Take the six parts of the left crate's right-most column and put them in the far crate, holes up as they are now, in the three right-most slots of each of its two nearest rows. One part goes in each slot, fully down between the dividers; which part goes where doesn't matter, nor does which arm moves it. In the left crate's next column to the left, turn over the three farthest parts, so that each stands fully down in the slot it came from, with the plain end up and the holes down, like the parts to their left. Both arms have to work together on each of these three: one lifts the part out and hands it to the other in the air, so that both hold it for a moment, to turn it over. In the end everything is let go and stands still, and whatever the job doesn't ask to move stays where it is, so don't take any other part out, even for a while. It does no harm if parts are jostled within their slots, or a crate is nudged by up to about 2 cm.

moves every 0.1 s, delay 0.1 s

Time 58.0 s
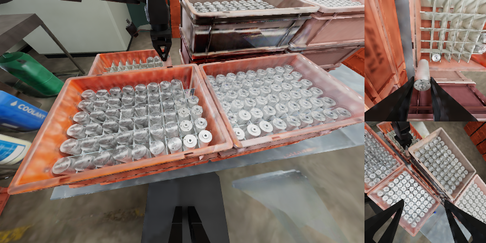C560 R569484332467583545554478581083e631477257 L482563363499600502483498598033e435489308

L496517500
L496512500e492512502
L496508501e492511501
L498506501
L496505502
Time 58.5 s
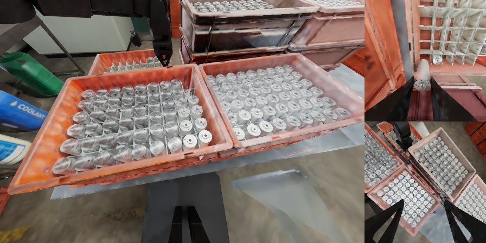C560 R569484332467583545554478581083e631477257 L482570363499600501483499598033e435494310

L496503503
L496504504
L497505504
L497502504
L497499503
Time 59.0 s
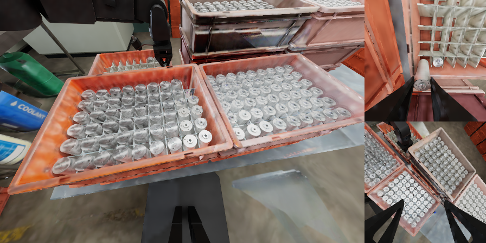C560 R569484332467583545554478581083e631477257 L482573363499600501483499598033e435496310

L496497503
L497497503
L497497502
L498497502
L498498501
L498498501
L498498501
L499498501
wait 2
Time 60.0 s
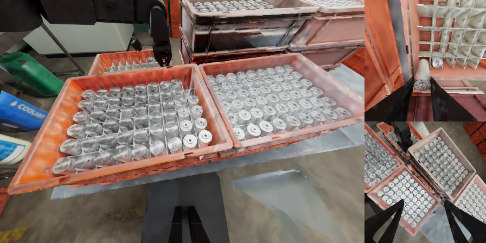C560 R569484332467583545554478581083e631477257 L481573363499600501482499598033e434496310

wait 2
L498500502
L497501503
L497502503
L497502503
L497503501
L498504501
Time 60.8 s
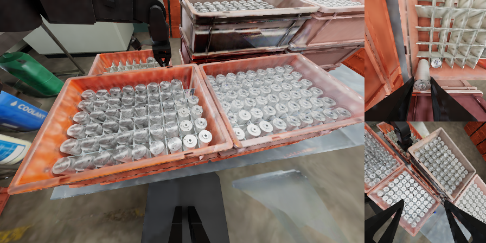C560 R569484332467583545554478581083e631477257 L480573364499600502482498598033e434497310

L499505500
L499506500
L499508500e497510502
L499510499e497511502
L500514498
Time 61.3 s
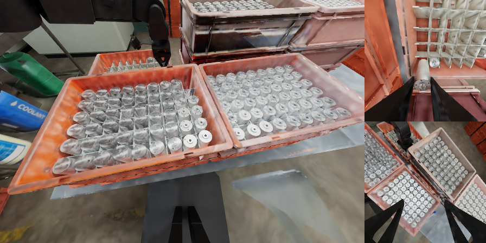C560 R569484332467583545554478581083e631477257 L480572365500600504483496598033e434497310

L498518498
L499516499
L498515499
L499516499
L499516499
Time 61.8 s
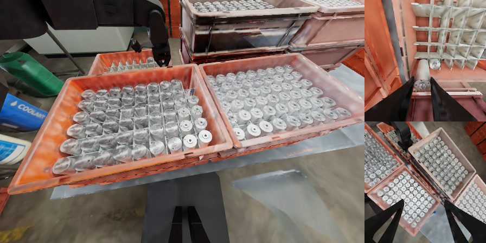C560 R569484332467583545554478581083e631477257 L480575365500600503482497598033e433499311

L499516499
L499516499
L499516499
L498516499
L498517500
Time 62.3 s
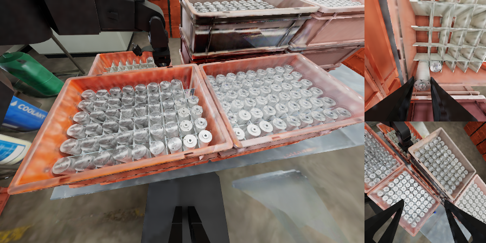C560 R569484332467583545554478581083e631477257 L479579365501600503483497598033e433501311

L498516500
L498516500
L498516500
L498515500e501514503
L498516500e501515503
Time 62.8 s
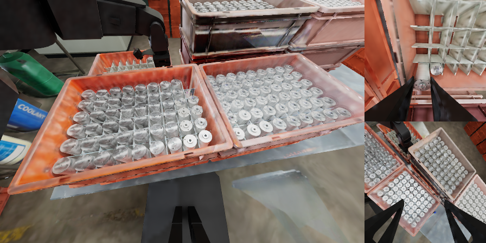C560 R569484332467583545554478581083e631477257 L479582365501600503483497598033e433503311

L500515500
L500513499
L500513499
L500515499
L500515499
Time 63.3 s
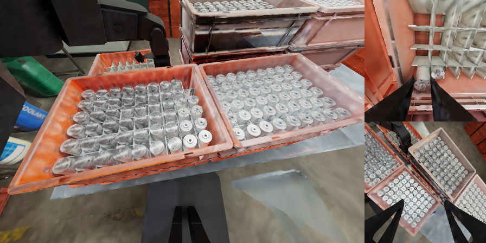C560 R569484332467583545554478581083e631477257 L479585365500600503482497598033e433506312

L499515500
L499516500
L499515500
L499515499
L499515499
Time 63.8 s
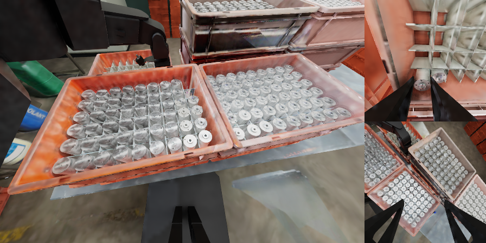C560 R569484332467583545554478581083e631477257 L479589366501600503482497598033e433508312

L499516499
L499513499
L499511499
L499509499
L499509499
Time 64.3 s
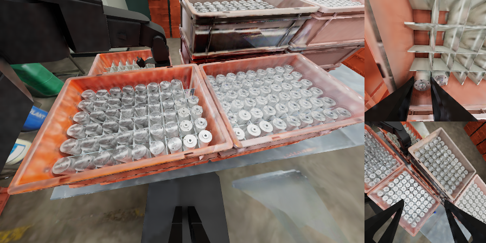C560 R569484332467583545554478581083e631477257 L479591366501600503482497598033e434509313

L499507499
L500504499
L500502499
L500502499
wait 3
L500501499499500500514
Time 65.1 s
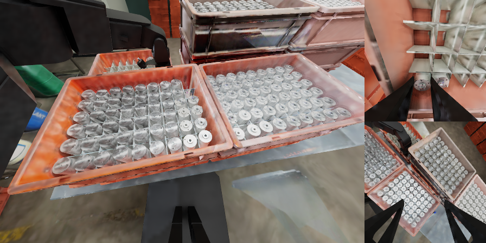C560 R569484332467583545554478581083e631477257 L479592366500600502482498598033e434510313

L500501499499500500506
L500499500
L501498499
L501482499
L501465499
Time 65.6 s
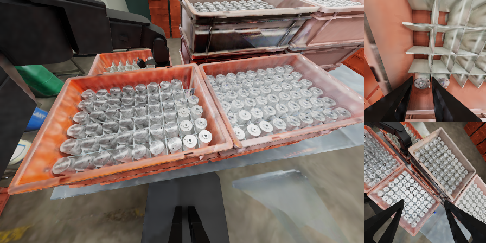C560 R569484332467583545554478581083e631477257 L478592366499600501481498598039e434509313

L501444502
L503432502
L502431500
L502433498
L508439485e498453483
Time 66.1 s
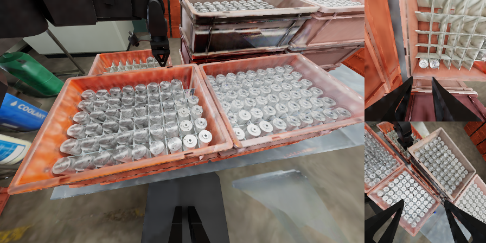C560 R569484332467583545554478581083e631477257 L479568366498600500480499598039e433497310

L513444473e496450479
L510464464501502502500
L513485459
L512498457497503501500
L509497468498504501500
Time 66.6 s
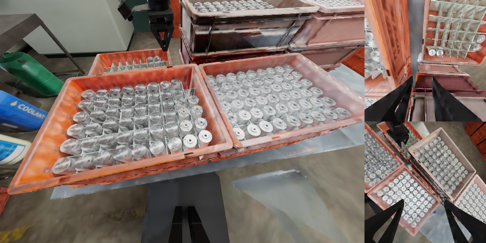C560 R569484332467583545554478581083e631477257 L485550354500600502478498598039e431480303

L510493470500503500500e497482489
L511495467e496483488
L512496458
L509497468499503500500
L509497468499503500500
